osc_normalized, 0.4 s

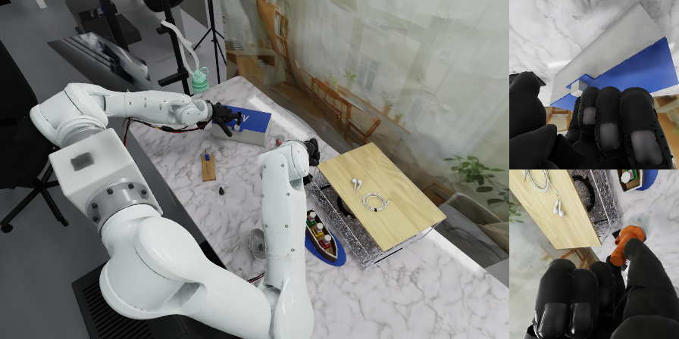R 465 -113 294, 1 12 -99, -95 -30 -5, 15, tips 6 -128 191, 20 -143 182, 11 -119 114, 15 -111 103, 21 -115 96. L 483 308 121, 12 -33 -94, 91 42 -3, 60, tips -48 119 204, -38 187 204, -11 118 119, -7 114 105, 2 117 92. Camera 42 -428 964, 37 47 -80, 79 -61 0

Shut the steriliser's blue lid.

[-0.005, 0.021, -0.007, 0.057, -0.012, 0.001, 1.00, 0.000, 0.000, 0.000, 0.000, 0.000, 0.000, 0.000, 0.000, 0.000, 0.000, 0.000, 0.000, 0.000, 0.000, 0.000, 0.004, -0.010, 0.078, -0.008, -0.014, -0.010, -0.36, 0.000, 0.000, 0.000, 0.000, 0.000, 0.000, 0.000, 0.000, 0.000, 0.000, 0.000, 0.000, 0.000, 0.000, 0.000]
